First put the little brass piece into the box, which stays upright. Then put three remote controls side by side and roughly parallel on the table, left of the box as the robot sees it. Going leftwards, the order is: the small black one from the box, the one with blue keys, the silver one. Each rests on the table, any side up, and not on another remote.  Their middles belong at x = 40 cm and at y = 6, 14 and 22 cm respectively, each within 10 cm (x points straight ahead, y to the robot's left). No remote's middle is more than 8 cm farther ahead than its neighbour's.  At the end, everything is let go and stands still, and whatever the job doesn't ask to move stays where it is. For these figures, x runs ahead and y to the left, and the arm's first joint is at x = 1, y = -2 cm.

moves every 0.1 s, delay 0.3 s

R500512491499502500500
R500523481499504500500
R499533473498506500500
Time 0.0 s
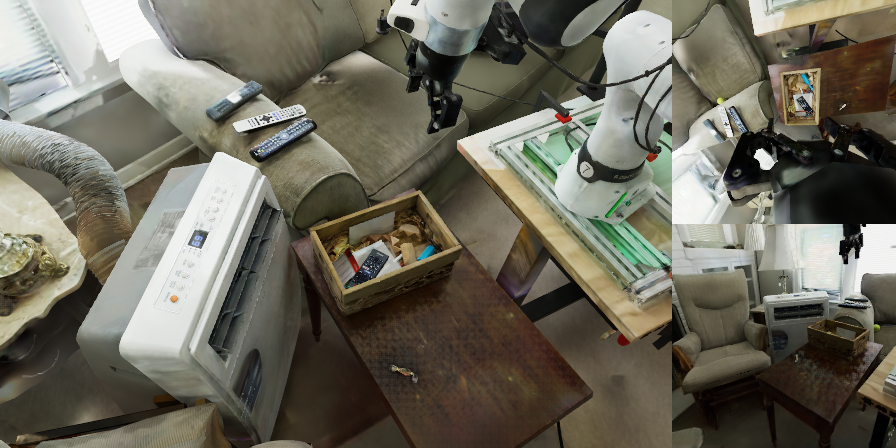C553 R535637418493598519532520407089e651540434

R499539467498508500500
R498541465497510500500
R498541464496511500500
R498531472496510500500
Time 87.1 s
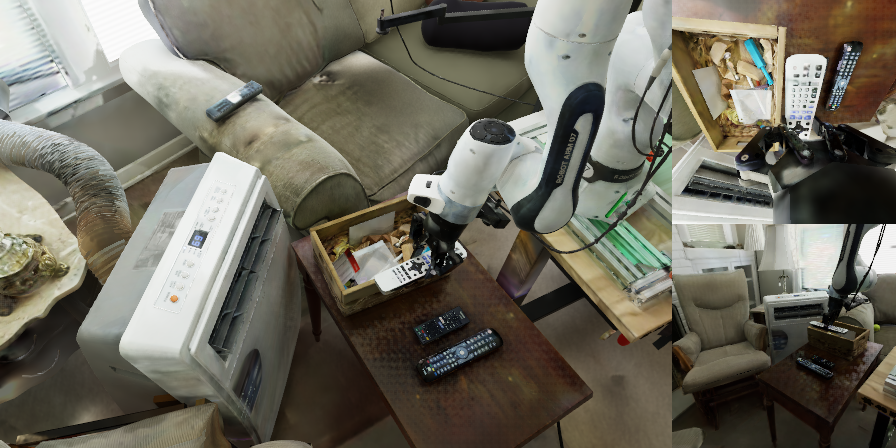C553 R544712382480597488546499411048e596553411

R518509476500503502490
R517510473500503503490
R516512474500503503490
R518514470500503503490
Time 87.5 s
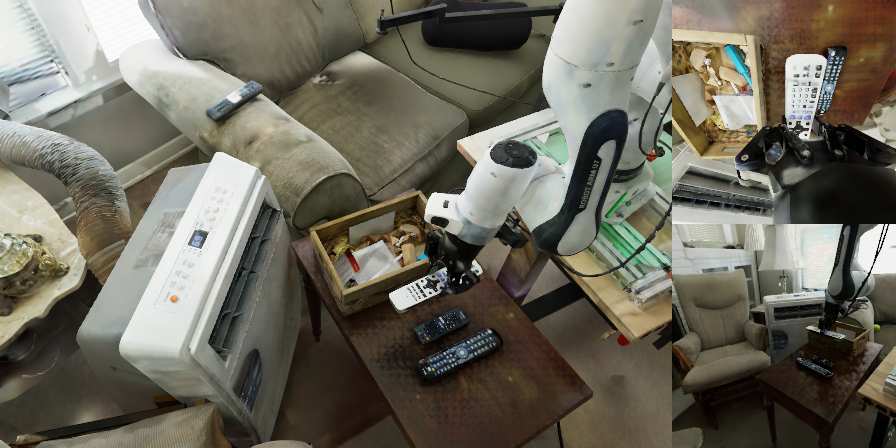C553 R552715373480597489546499411048e598555403

R514512476499503502490
R515513474499503502490
R515513473500503503490
R518514468500503503490
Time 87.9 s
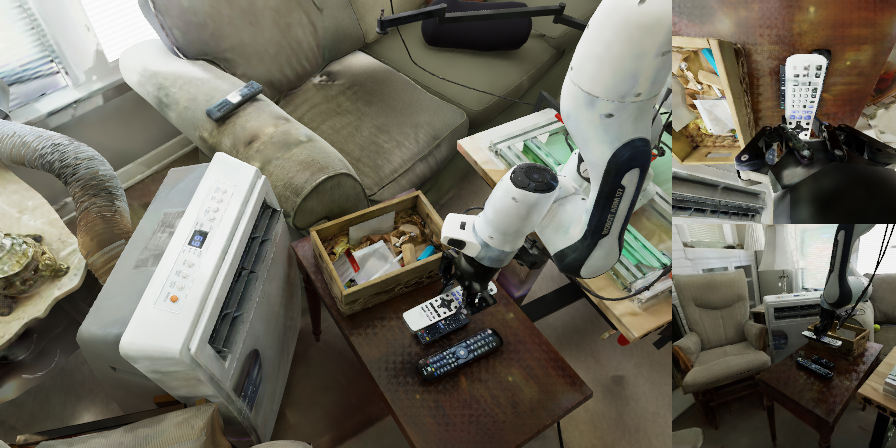C553 R558719364480597489546499411048e599558395

R514511474500503503490
R515512473499503503490
R513513473499503503490
R512514474500503503490
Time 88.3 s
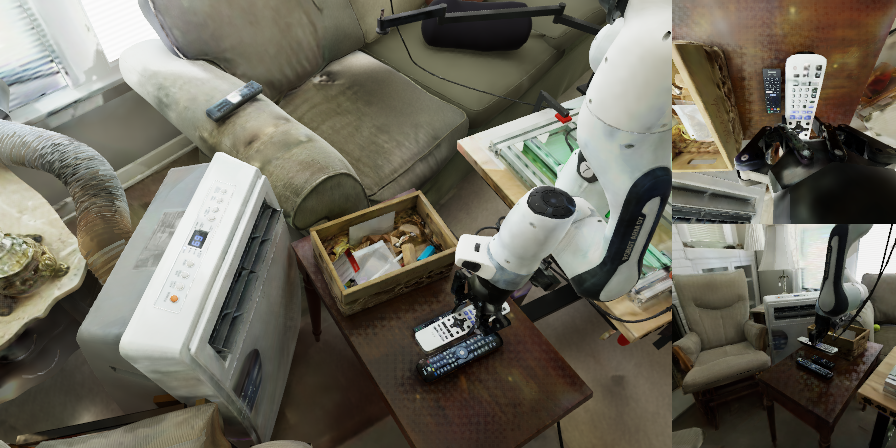C553 R564722355481597489546499411048e601562387

R514519471500503503490
R516525470500503503490
R512523477500503503490
R508529481500503503490
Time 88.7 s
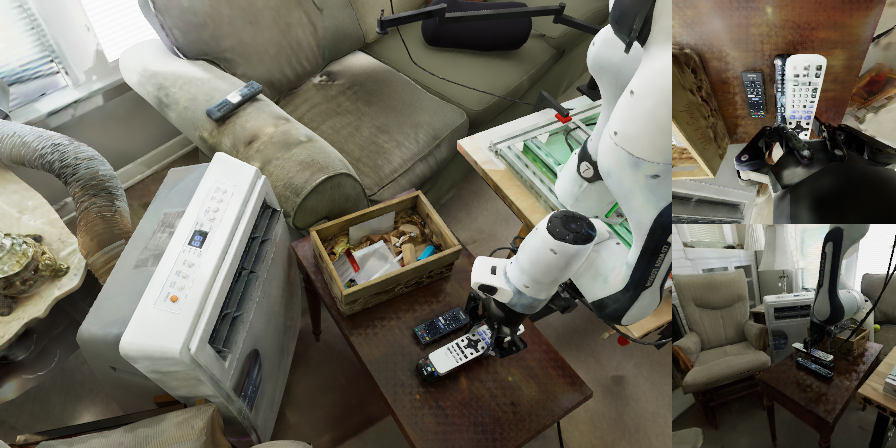C553 R570726346480597489546499411048e605566379

R504533485500503503490
R500527491500503503490
R498528494500503503490
R497527496499503503490
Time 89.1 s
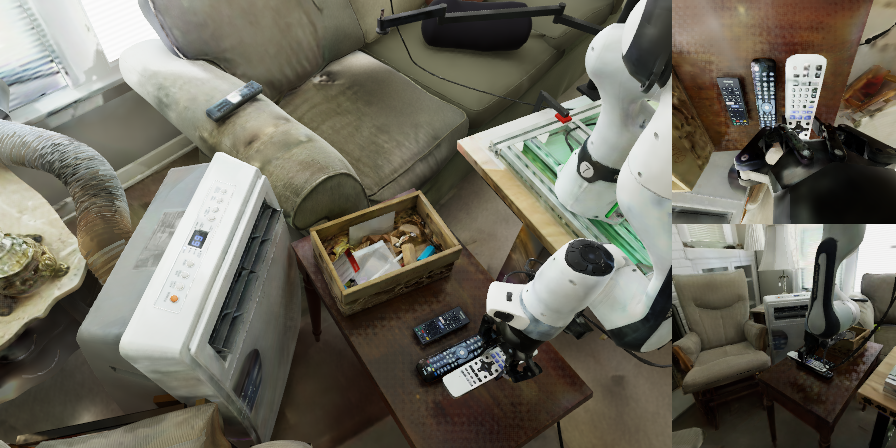C553 R576733338481598489546499411048e608573372

R497523497499503503490
R498522498499503503490e498523487
R498519498499503503490e499520489
R498516499498502503490
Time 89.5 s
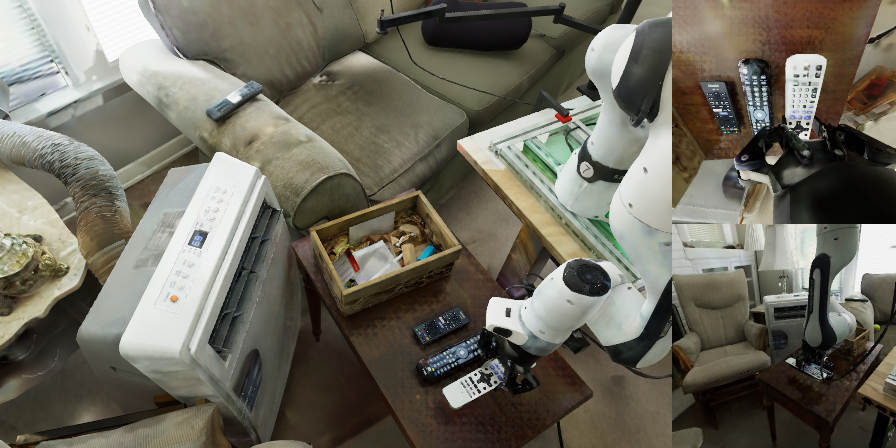C553 R576741336480598490546500411048e606580367

R498513500498502503490
R497508500498501503490e500510495
R497507500e500509495
R497507501
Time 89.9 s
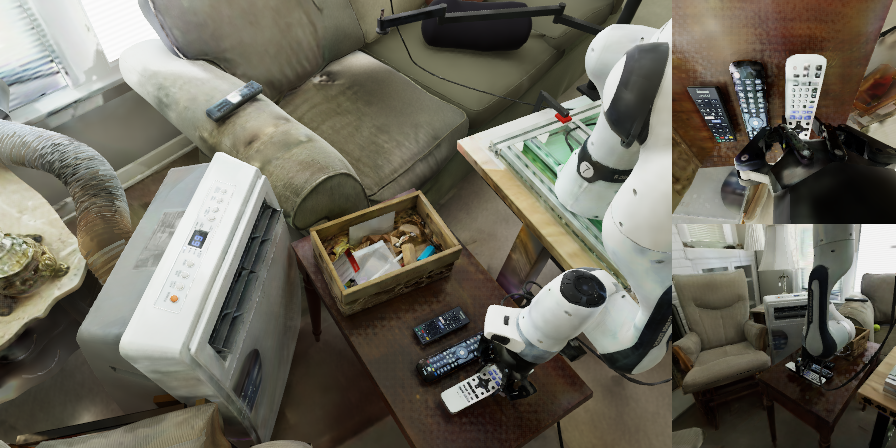C553 R576747336480597490544500410048e606585364

R497508501
R498508501
R498505501
R498503501
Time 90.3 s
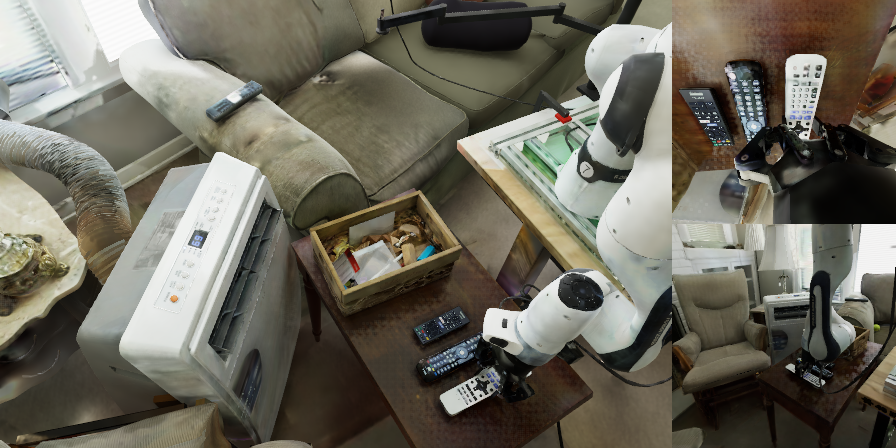C553 R576749336480597490544500410048e605588363

R498501501
R498499501
R498499501
R498499501
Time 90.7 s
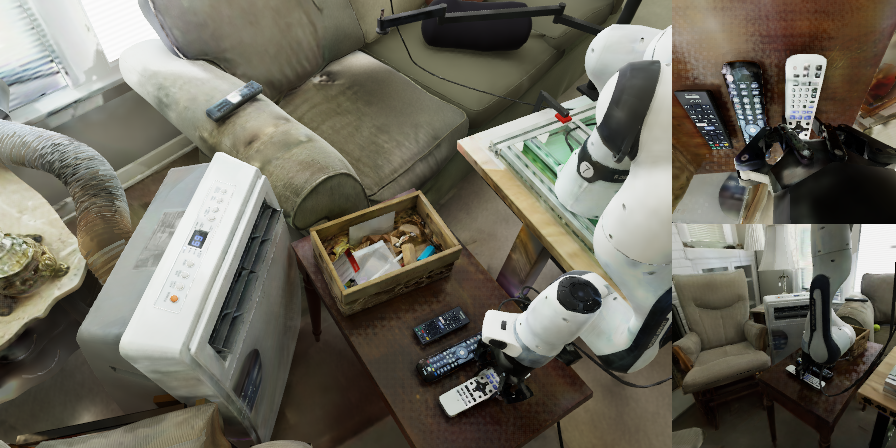C553 R576751336479597490544500410048e605590363

R499499502
R500499504
R501499504
R501498503
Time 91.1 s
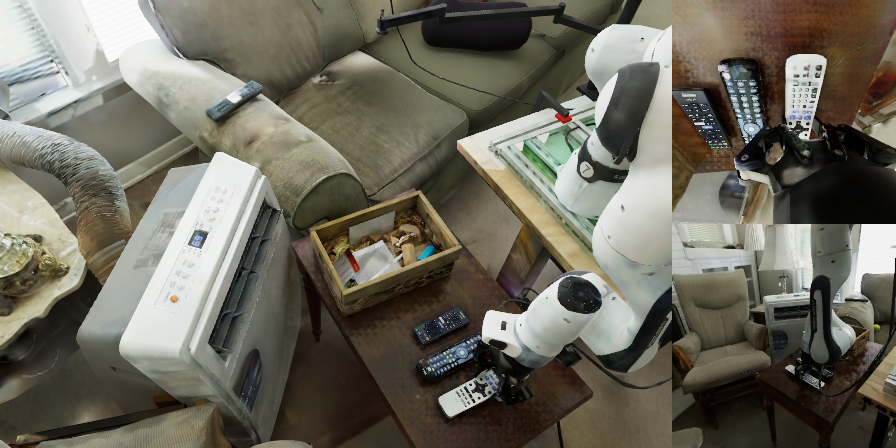C553 R575751335478597489544500410048e605590362

R501498501
hold
R500498499
hold
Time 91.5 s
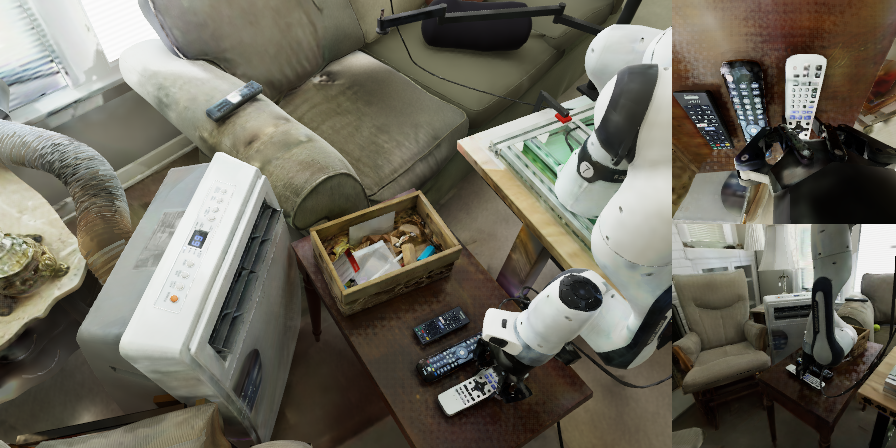C553 R576751336477597489544500410048e605590362

hold
hold
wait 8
R501500502
R501500502501500499521
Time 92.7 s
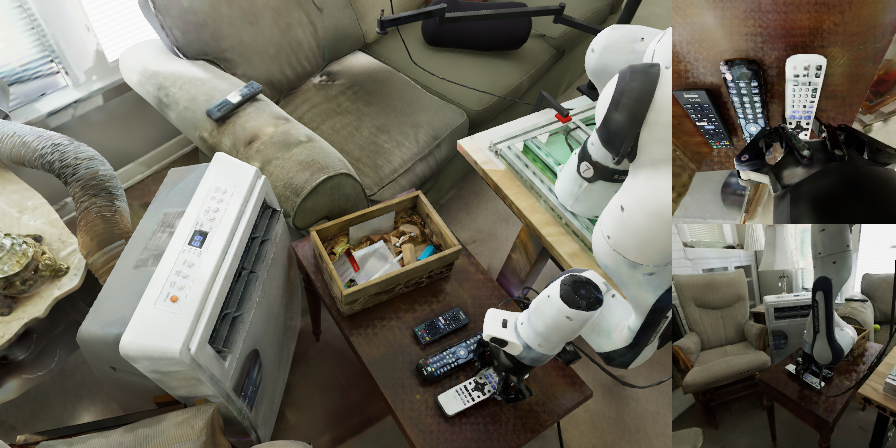C553 R575750335477597488544500410048e605590362

R501500501501500499521
R501500501501500499521
R501500501501500499513
hold
R501502501
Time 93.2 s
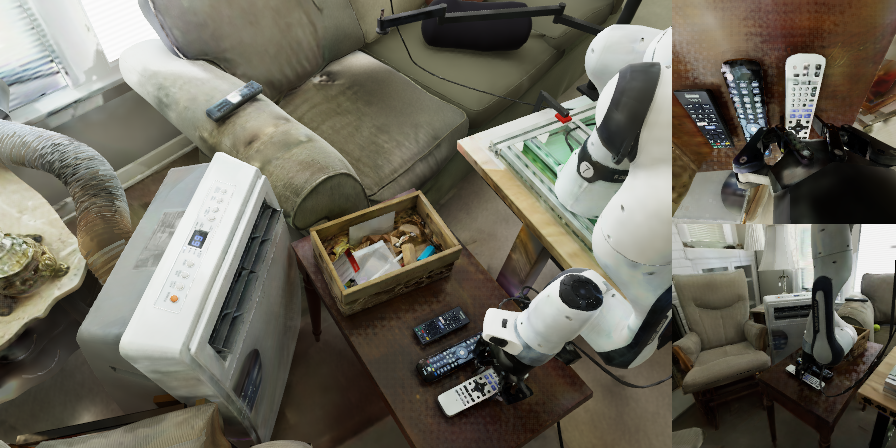C553 R575750336477597489544500410065e605590362

hold
hold
hold
hold
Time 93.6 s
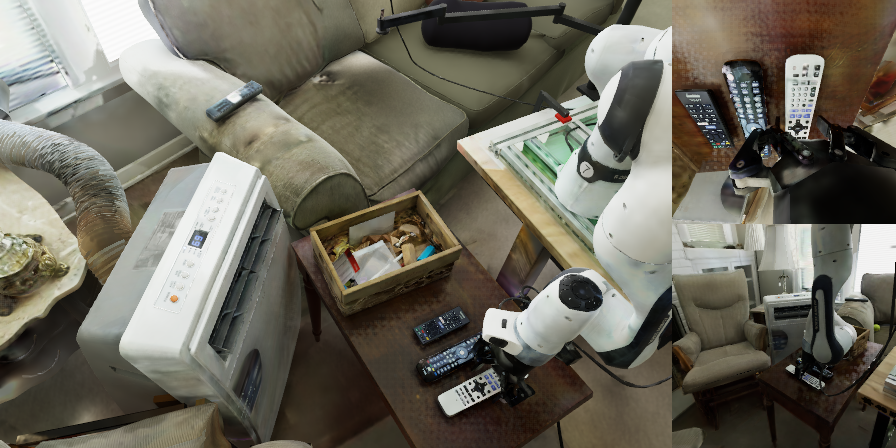C553 R576750336478597489544500410069e605589362

hold
hold
R499484500
R499467499
R500445499
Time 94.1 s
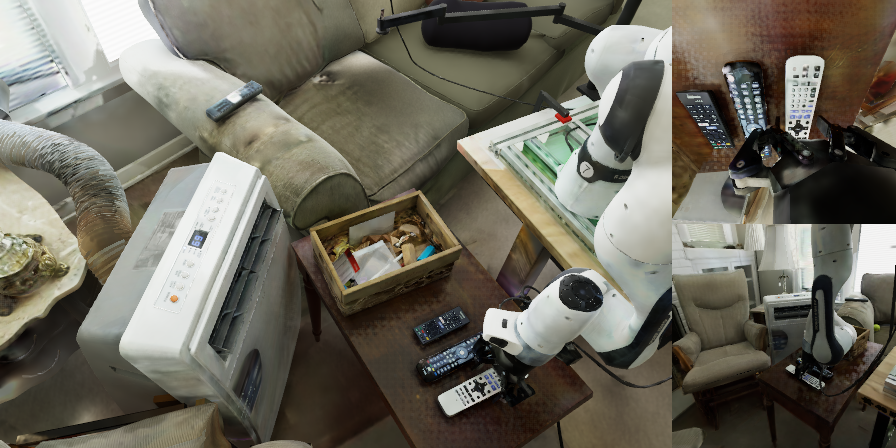C553 R576750336478597490543500410069e606588362

R502427500
R504418501
R506416503
R507438504
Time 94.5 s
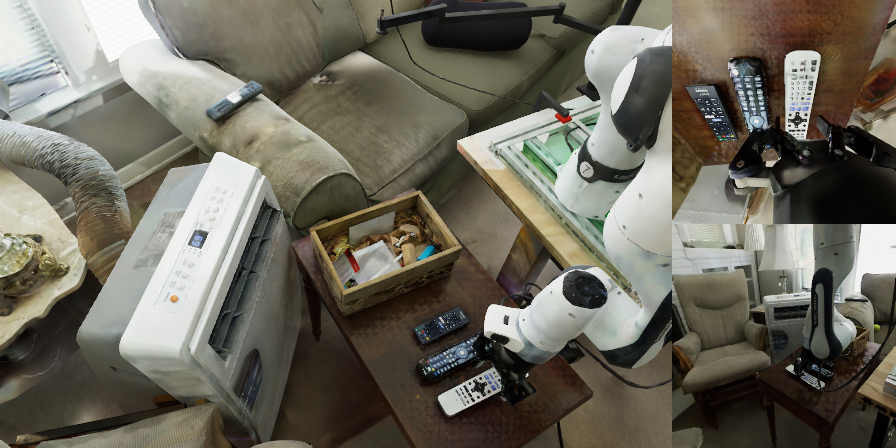C553 R574741335477597490542501409069e611581365

R508462505
R506483507
R500496509
R496500507
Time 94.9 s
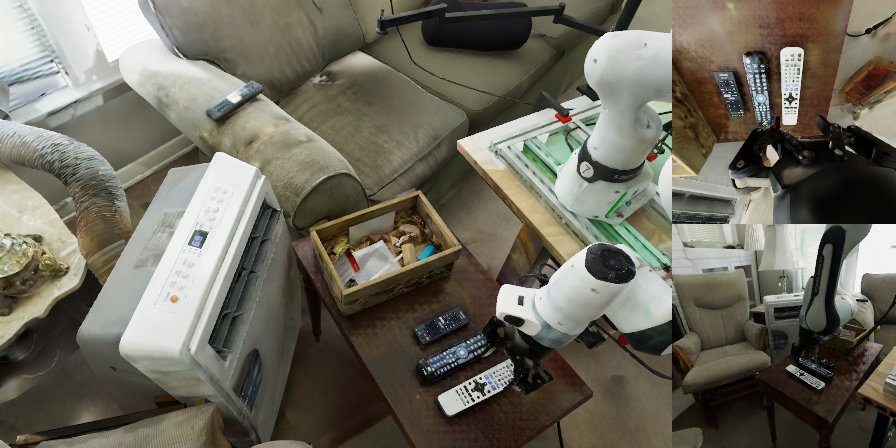C553 R576721334478597489543499410069e622566372

R496500504
R496500501
R498500500
R498500499
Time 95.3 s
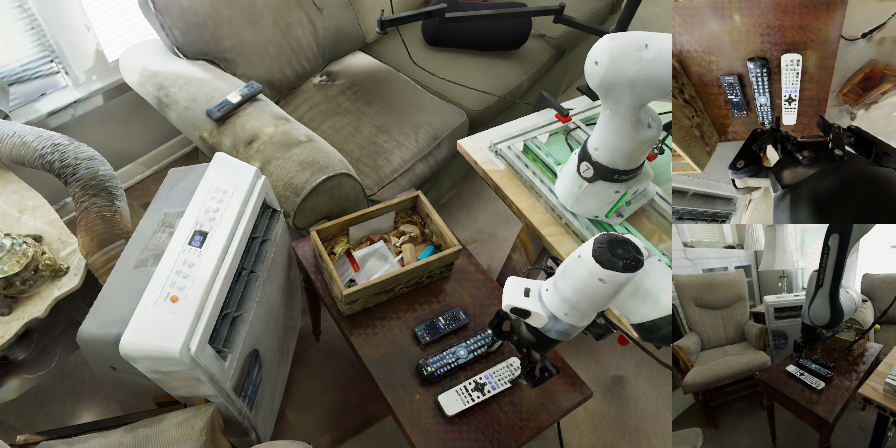C553 R576720336478597490543500410069e624563374

hold
hold
hold
hold
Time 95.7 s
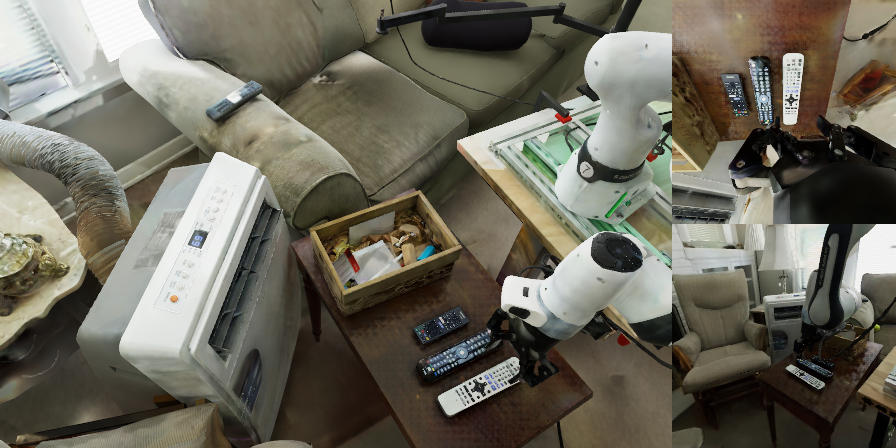C553 R576720336478597490544500410069e624563374

R500500498
R501500497
R500499498
R500499498
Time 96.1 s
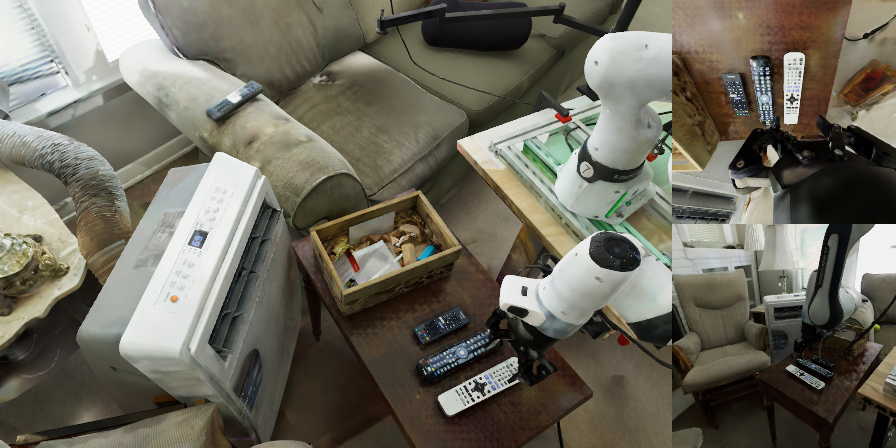C553 R576721336478597490543501410069e624563374

hold
hold
hold
hold
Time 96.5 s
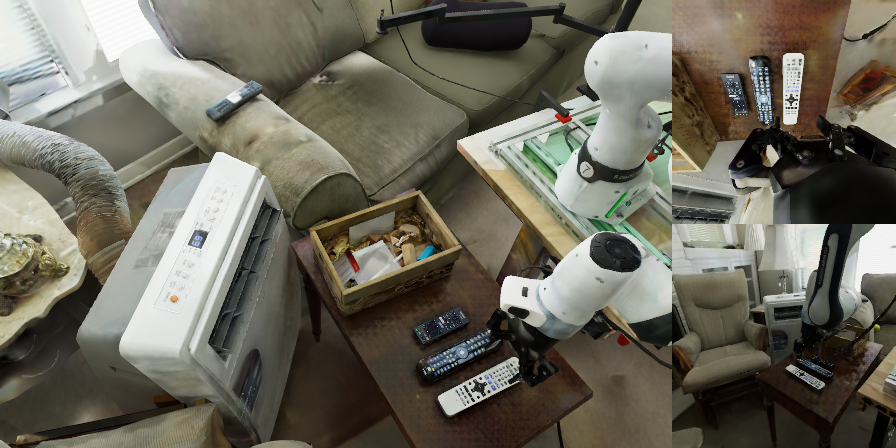C553 R576720336478597490544500410069e624563374

hold
hold
hold
hold
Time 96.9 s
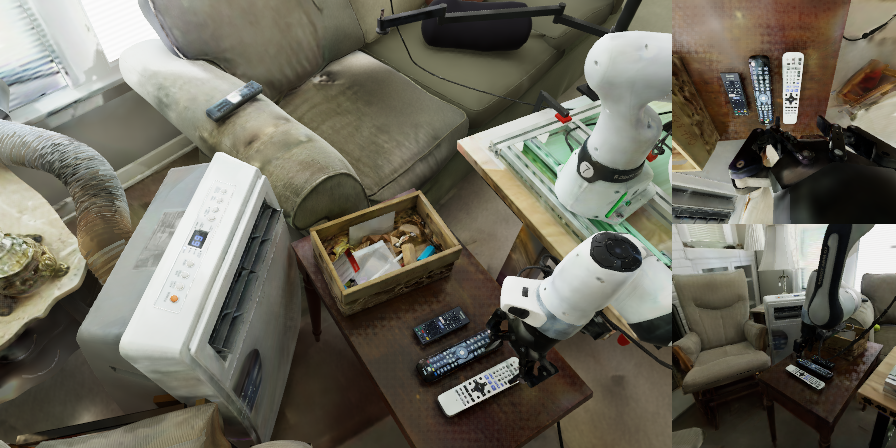C553 R576720336478597490544500410069e624563374

hold
hold
hold
hold
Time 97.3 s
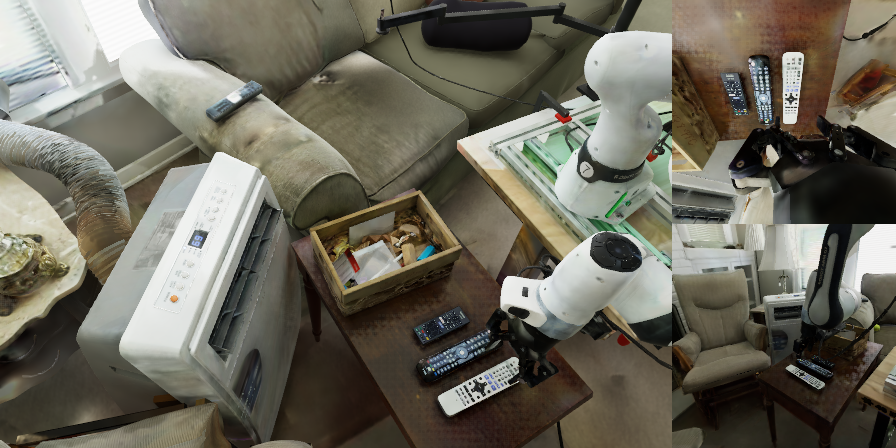C553 R576720336478597490544500410069e624563374

hold
hold
hold
hold
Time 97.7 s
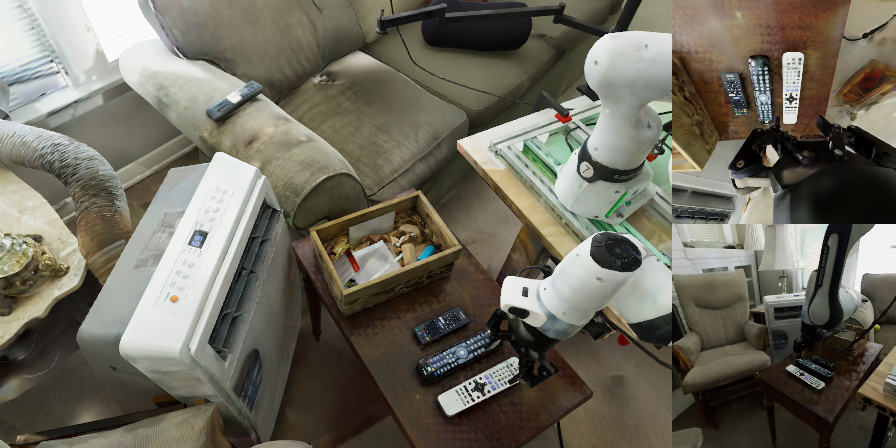C553 R576720336478597490544500410069e624563374

done
